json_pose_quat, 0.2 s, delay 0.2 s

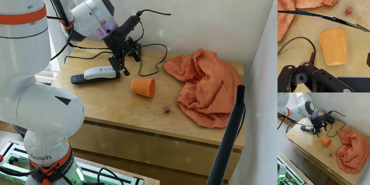R 469 -91 120, -6 -57 -82, -99 16 -3, 88. Camera -369 -380 876, 67 22 -71, 30 -95 0
{"arm": {"position": [0.469, -0.091, 0.120], "rotation": [0.219, 0.615, -0.729, 0.207], "gripper": 0.088}}

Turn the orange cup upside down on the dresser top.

{"arm": {"position": [0.469, -0.071, 0.068], "rotation": [0.317, 0.627, -0.642, 0.308]}}
